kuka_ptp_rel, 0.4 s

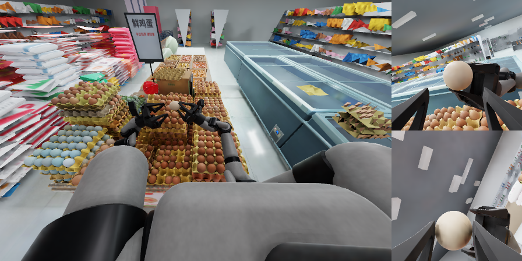R joints 7 -15 -9 -100 67 67 -35, 504 140 447, 17 82 54, 34 47 -82, 41. L joints 14 30 20 -112 48 -15 -82, 481 209 441, 27 -90 35, -87 -38 -31, 59. Torso joints 700. Base. Camera 62 62 738, 70 0 -72, 1 -100 1

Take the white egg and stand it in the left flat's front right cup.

R: PTP_REL {A1 -0.14, A2 -0.28, A3 0.00, A4 0.17, A5 0.00, A6 -0.01, A7 0.00}
R: GRIP(35.7)
L: PTP_REL {A1 -0.15, A2 0.81, A3 -0.45, A4 0.32, A5 0.48, A6 -0.49, A7 0.23}
L: GRIP(59.8)
